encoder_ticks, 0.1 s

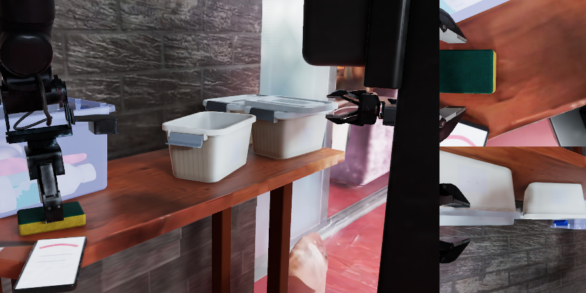R joints 63 -25 -10 -105 84 -21 -51, 160 -274 144, 89 45 0, 0 0 100, 49. L joints 84 113 18 -89 3 -4 -23, 272 481 22, -1 -5 -100, -93 36 -1, 93. Camera -431 809 317, 66 -71 -23, -73 -68 1
2765,1767,1929,854,3005,1812,1465,49,3003,3330,2258,1032,2086,2002,1787,93

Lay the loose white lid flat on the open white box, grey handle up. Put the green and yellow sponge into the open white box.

2755,1769,1933,851,3003,1812,1477,37,3018,3339,2264,1040,2092,2000,1794,93
